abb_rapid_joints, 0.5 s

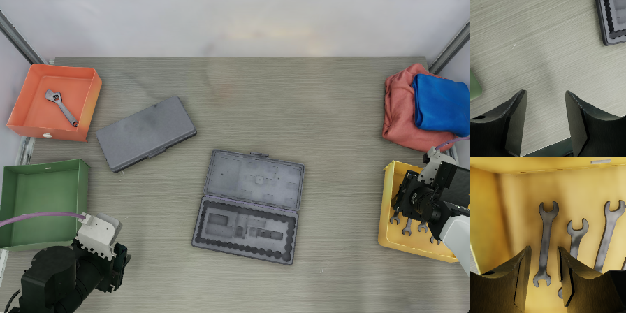R joints -19 99 51 -11 -3 0, 346 -416 21, 50 -12 -86, -30 -95 -4, 29. L joints -17 39 32 -36 3 5, 211 238 134, 68 -27 -68, -37 -93 0, 45. Camera 135 -7 863, 37 1 -93, 1 -100 0
T_ROB_R: MoveAbsJ [-19.2,99.2,50.8,-11.0,-2.9,-0.5], vmax, fine, tool0;
T_ROB_R: g_MoveTo 28.7;
T_ROB_L: MoveAbsJ [-17.0,38.8,32.1,-36.1,3.5,4.6], vmax, fine, tool0;
T_ROB_L: g_MoveTo 45.0;

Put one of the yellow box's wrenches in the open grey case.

T_ROB_R: MoveAbsJ [-19.1,99.8,50.4,-10.0,-2.8,-0.4], vmax, fine, tool0;
T_ROB_R: g_MoveTo 6.0;
T_ROB_L: g_MoveTo 44.4;
